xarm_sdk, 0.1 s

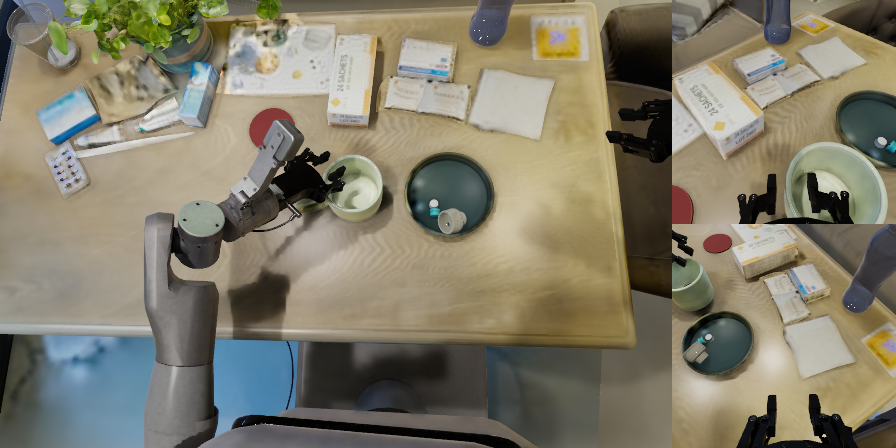R 441 -329 201, 41 62 -67, 83 -55 0, 31. L 439 90 92, 57 -63 -53, -72 -69 4, 30. Camera 144 -2 865, 24 10 -96, 0 -99 -10
right.set_servo_cartesian([441.5, -328.6, 201.2, -179.6, -48.3, 56.1])
right.set_gripper_position(371)
left.set_servo_cartesian([438.8, 89.9, 92.4, 175.5, -57.9, -42.2])
left.set_gripper_position(369)

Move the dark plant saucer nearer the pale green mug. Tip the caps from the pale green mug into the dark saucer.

right.set_servo_cartesian([441.4, -328.7, 201.2, -179.7, -48.2, 56.0])
right.set_gripper_position(388)
left.set_servo_cartesian([422.7, 109.5, 124.6, 176.1, -58.0, -42.6])
left.set_gripper_position(383)
